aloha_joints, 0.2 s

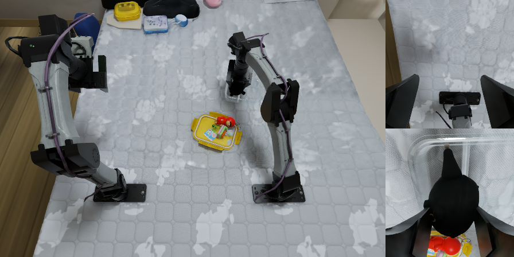R joints 17 139 133 -71 10 27, 477 -179 88, 27 -10 -96, -21 -98 4, 56. L joints 12 88 112 -88 4 10, 279 362 313, 46 2 -89, 2 -100 -1, 87. Camera -169 36 889, 46 -1 -89, 0 -100 1
[0.209, 1.527, 1.963, -1.538, 0.077, 0.171, 1.00, 0.291, 2.425, 2.326, -1.235, 0.175, 0.476, 0.64]

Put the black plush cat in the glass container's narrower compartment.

[0.209, 1.527, 1.963, -1.538, 0.077, 0.171, 1.00, 0.308, 2.362, 2.188, -1.057, 0.185, 0.479, 0.51]
